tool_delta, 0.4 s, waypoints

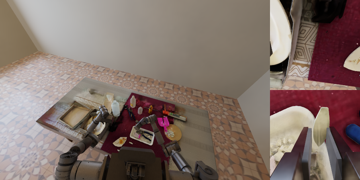R 63 1196 597, -28 92 27, 67 -2 75, 13. L -268 1091 555, 0 100 0, 99 0 -17, 80. Camera 1263, 2 71 71, 100 -3 0

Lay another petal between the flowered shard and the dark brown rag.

R546381529503500494495 L500502500500500501500
